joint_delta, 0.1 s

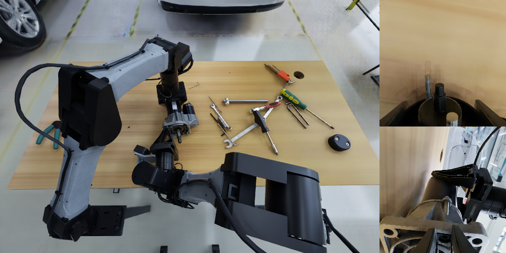R joints 75 129 61 40 70 -75, 269 84 59, 99 5 -16, 14 20 97, 15. L joints -31 141 125 -73 -1 -42, 413 70 28, 1 1 -100, 19 -98 -1, 59. Camera 55 5 547, 44 -1 -90, 0 -100 1

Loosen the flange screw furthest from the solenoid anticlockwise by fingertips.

R505491488500505505499 L500500500500500500459
